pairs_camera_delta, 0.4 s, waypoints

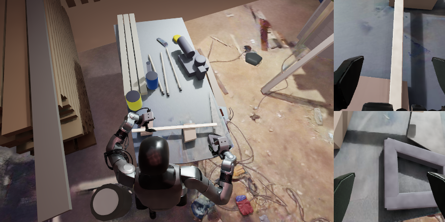R 300 204 1035, -16 -30 94, 98 -16 12, 80. L -78 84 1055, 74 26 63, 12 86 -50, 80. Camera 1073, 1 -48 -88

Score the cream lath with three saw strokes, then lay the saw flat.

R: position x=+0 y=-13 z=-7 rotation rx=+2.4 ry=+0.0 rz=-0.9 grip=+1 | L: position x=+4 y=-5 z=-9 rotation rx=+1.1 ry=+1.3 rz=+0.6 grip=+2
